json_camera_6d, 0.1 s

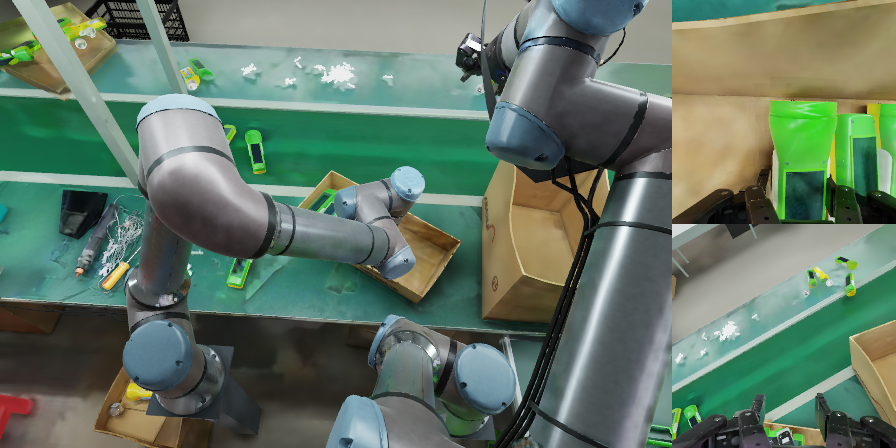R 247 -239 635, 3 -10 99, 84 55 3, 49. L 98 50 1074, -19 45 87, -80 -58 13, 48. Camera 936, 1 -57 -82
{"right": {"position": [0.247, -0.239, 0.635], "rotation": [0.549, -0.830, -0.097, 0.835, 0.549, 0.030], "gripper": 0.049}, "left": {"position": [0.098, 0.050, 1.074], "rotation": [-0.564, 0.676, -0.473, -0.804, -0.581, 0.129], "gripper": 0.048}}

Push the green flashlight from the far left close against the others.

{"right": {"position": [0.247, -0.239, 0.635], "rotation": [0.550, -0.830, -0.097, 0.835, 0.550, 0.030], "gripper": 0.049}, "left": {"position": [0.100, 0.045, 1.064], "rotation": [-0.564, 0.677, -0.473, -0.804, -0.580, 0.129], "gripper": 0.055}}
